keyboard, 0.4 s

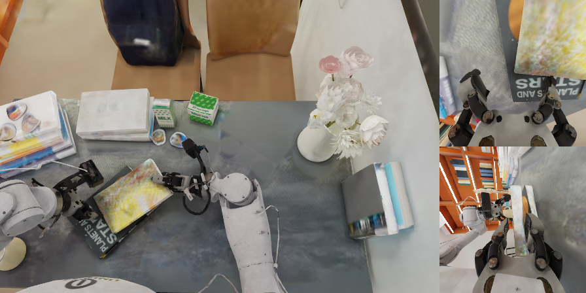R -200 798 214, -96 21 19, 23 97 9, 32. L -405 832 167, 19 95 26, 63 9 -78, 113. Camera 871, -2 93 37, 100 2 0

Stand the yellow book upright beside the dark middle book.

R> a2 r8 s1 i3 j1 x32 L> x1
